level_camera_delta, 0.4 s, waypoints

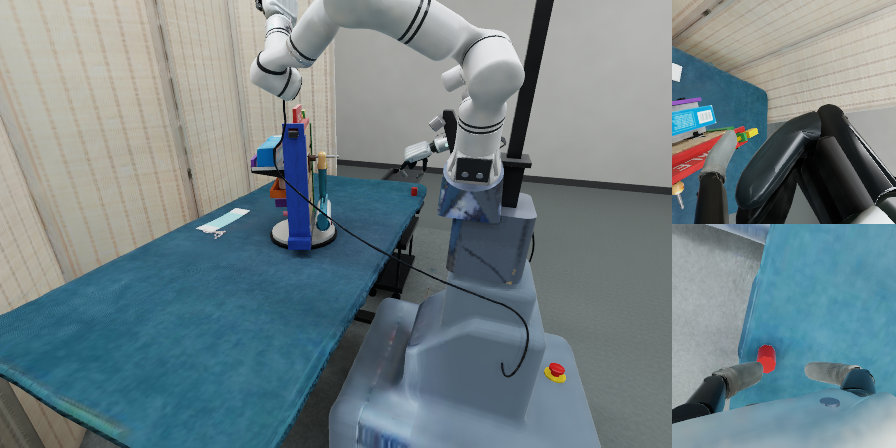R 309 392 1384, -7 99 10, -99 -8 11, 37, tips -3 92 126, -14 123 151, -15 87 76, -34 79 72, -51 80 66. L -153 -96 986, -24 41 88, 22 -86 47, 88, tips 6 71 142, 17 149 151, 21 87 84, 37 78 73, 54 80 67. Camera 486, 0 40 92, 100 1 0

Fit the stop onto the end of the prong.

R513514517494508495506t500501499i500499500 L500500500500500500501t500500500i500498500r500500500
